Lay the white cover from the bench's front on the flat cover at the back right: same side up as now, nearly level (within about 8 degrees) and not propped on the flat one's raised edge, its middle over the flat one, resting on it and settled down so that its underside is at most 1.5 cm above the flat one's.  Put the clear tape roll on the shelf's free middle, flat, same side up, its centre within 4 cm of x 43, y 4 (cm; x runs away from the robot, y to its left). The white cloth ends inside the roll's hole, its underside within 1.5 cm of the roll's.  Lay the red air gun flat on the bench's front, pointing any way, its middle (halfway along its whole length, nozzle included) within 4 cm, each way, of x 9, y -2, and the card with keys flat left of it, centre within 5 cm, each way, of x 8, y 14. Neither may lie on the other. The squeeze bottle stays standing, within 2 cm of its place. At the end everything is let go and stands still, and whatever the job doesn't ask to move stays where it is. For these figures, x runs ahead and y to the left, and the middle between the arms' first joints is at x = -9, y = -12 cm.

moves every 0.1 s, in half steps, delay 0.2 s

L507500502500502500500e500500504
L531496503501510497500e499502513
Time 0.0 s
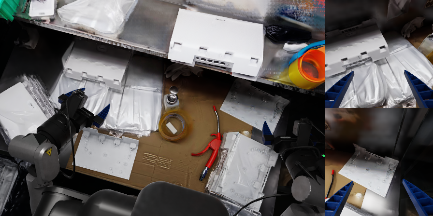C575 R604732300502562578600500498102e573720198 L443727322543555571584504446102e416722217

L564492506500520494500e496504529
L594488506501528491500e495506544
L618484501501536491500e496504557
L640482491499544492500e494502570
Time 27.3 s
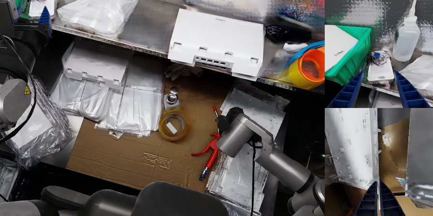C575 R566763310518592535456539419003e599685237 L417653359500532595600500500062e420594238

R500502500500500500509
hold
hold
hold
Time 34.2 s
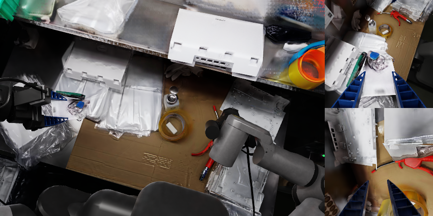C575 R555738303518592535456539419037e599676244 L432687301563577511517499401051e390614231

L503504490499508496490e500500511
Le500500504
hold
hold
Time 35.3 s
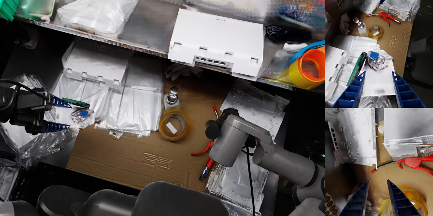C575 R555738303518592535456539419037e599676244 L434692296567574498504494400051e389615237

L532578467485522499490e487536558
L540584457484524497490e484548561
L543588450483524494490e481562558
L549586443485522488490e477576553
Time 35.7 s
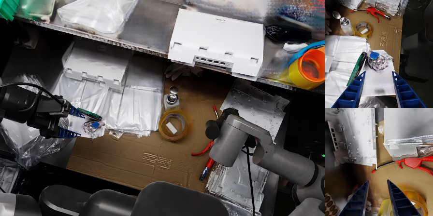C575 R555738303518592535456539419037e599676244 L440706291565574481490484402051e387621248

L552584438486520484490e474588540
L555578437489516481490e473600525
L559570440493508477490e473602508
L556560445495502476490e473606484
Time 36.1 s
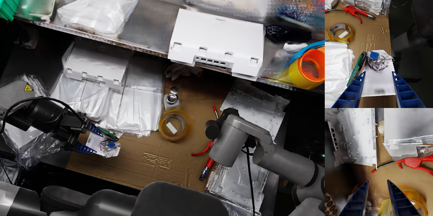C575 R555738303518592535456539419037e599676244 L450724279567565464473476407051e382638257

L553560448498492473490e469618456
L547550459500484477490e474606435
L532540477504478482490e481588420
L520534490507472485490e488574404
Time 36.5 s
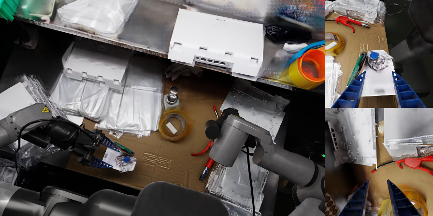C575 R555738303518592535456539419037e599676244 L462737269577552464470480407051e377659252

L502534499510466492490e494558393
L484534508510462498490e501542389
L466534513510462503490e509528388
L454532513509462507490e516516394
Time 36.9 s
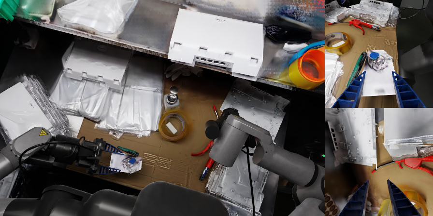C575 R555738303518592535456539419037e599676244 L464744268587547485489488401051e375673233

L444530510509464512490e521502401
L436526505507468512490e522494411
L437522502505472513490e523490425
L442520500503476514490e521488441
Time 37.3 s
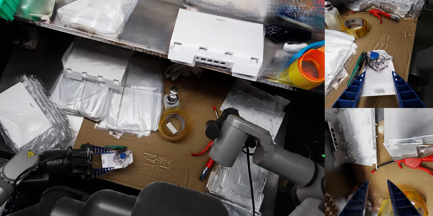C575 R555738303518592535456539419037e599676244 L456750270585551508513494401051e377677214

L457512499502484512490e516490458
L476506498503492507490e510494475
L491500499e505498490
hold
